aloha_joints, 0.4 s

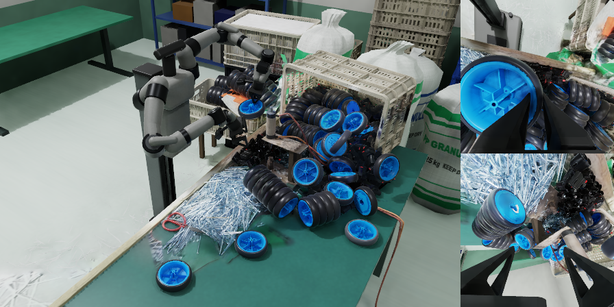R joints -39 41 -46 -135 -64 -49 -62, 356 70 293, 33 47 -82, -54 80 24, 89. L joints -92 85 -87 -101 -5 -70 -88, 243 344 338, -23 16 -96, -20 96 21, 21. Camera 1174 -1282 1287, -46 69 -56, 83 56 0
[-1.607, 1.478, -1.521, -1.769, -0.080, -1.214, -1.532, 0.23, -0.685, 0.709, -0.800, -2.360, -1.113, -0.847, -1.074, 0.99]

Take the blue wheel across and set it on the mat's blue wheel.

[-1.607, 1.478, -1.521, -1.769, -0.080, -1.214, -1.532, 0.00, -0.875, 0.311, -1.026, -2.308, -1.493, -0.885, -0.864, 0.99]
